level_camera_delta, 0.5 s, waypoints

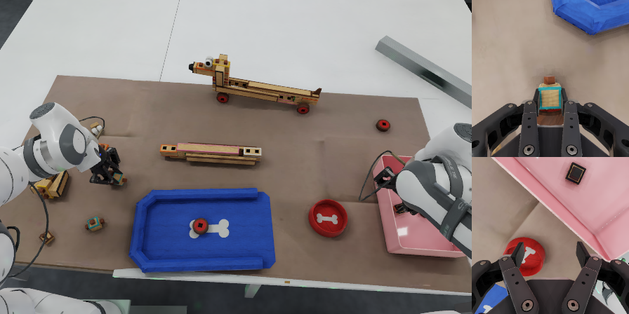R 472 830 347, -5 100 -1, 62 2 -79, 77. L -392 931 467, 26 96 -7, -24 0 -97, 32. Camera 975, 2 86 51, 100 -2 0

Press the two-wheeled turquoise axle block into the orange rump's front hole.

R583500509501509495501 L500501499500500500469
